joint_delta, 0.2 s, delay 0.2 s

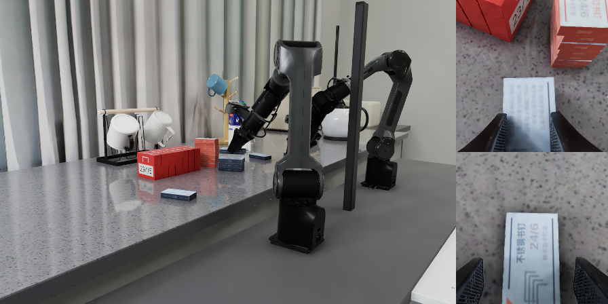R joints 37 80 -36 -47 43 89, 280 -242 24, 56 -22 -80, -36 -93 1, 59. L joints -51 103 -74 38 60 -90, 328 78 74, 56 22 -80, 35 -94 -1, 32. Camera -344 999 261, 59 -79 -17, -80 -60 1

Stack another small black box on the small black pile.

R478520512467462527501 L506514514511474493494
